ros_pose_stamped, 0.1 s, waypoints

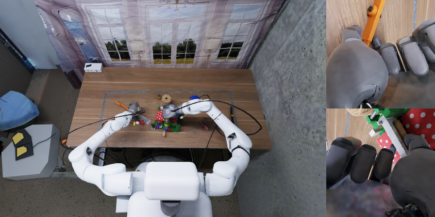R 514 -14 115, 50 -7 -86, -21 -98 -4, 21, tips -63 -145 232, -60 -172 231, -26 -135 139, -12 -143 129, 5 -151 122. L 586 265 12, 40 58 -71, 83 -56 0, 29, tips -69 149 218, -69 188 218, -32 147 125, -13 153 117, 9 153 118. Camera -107 31 1335, 48 0 -88, 1 -100 1
right_pose: {position: {x: 0.5136, y: -0.0139, z: 0.1151}, orientation: {x: 0.960, y: -0.107, z: 0.260, w: 0.009}}
right_gripper: {position: 0.0209}
right_thumb: {thumb_x: -0.0634, thumb_y: -0.1449, thumb_z: 0.2320}
right_index: {index_x: -0.0596, index_y: -0.1715, index_z: 0.2311}
right_middle: {middle_x: -0.0260, middle_y: -0.1349, middle_z: 0.1388}
right_ring: {ring_x: -0.0117, ring_y: -0.1435, ring_z: 0.1288}
right_little: {little_x: 0.0054, little_y: -0.1509, little_z: 0.1224}
left_pose: {position: {x: 0.5858, y: 0.2649, z: 0.0123}, orientation: {x: -0.816, y: -0.434, z: -0.338, w: 0.177}}
left_gripper: {position: 0.0294}
left_thumb: {thumb_x: -0.0689, thumb_y: 0.1490, thumb_z: 0.2182}
left_index: {index_x: -0.0689, index_y: 0.1881, index_z: 0.2184}
left_middle: {middle_x: -0.0316, middle_y: 0.1468, middle_z: 0.1249}
left_ring: {ring_x: -0.0130, ring_y: 0.1533, ring_z: 0.1169}
left_little: {little_x: 0.0087, little_y: 0.1527, little_z: 0.1184}

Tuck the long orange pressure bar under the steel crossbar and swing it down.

right_pose: {position: {x: 0.5137, y: -0.0131, z: 0.1161}, orientation: {x: 0.960, y: -0.102, z: 0.260, w: 0.007}}
right_gripper: {position: 0.0235}
right_thumb: {thumb_x: -0.0628, thumb_y: -0.1457, thumb_z: 0.2317}
right_index: {index_x: -0.0592, index_y: -0.1707, index_z: 0.2308}
right_ring: {ring_x: -0.0118, ring_y: -0.1436, ring_z: 0.1287}
left_pose: {position: {x: 0.5886, y: 0.2688, z: 0.0102}, orientation: {x: -0.815, y: -0.435, z: -0.338, w: 0.179}}
left_gripper: {position: 0.0284}
left_thumb: {thumb_x: -0.0690, thumb_y: 0.1489, thumb_z: 0.2183}
left_index: {index_x: -0.0690, index_y: 0.1882, index_z: 0.2184}
left_middle: {middle_x: -0.0316, middle_y: 0.1469, middle_z: 0.1248}
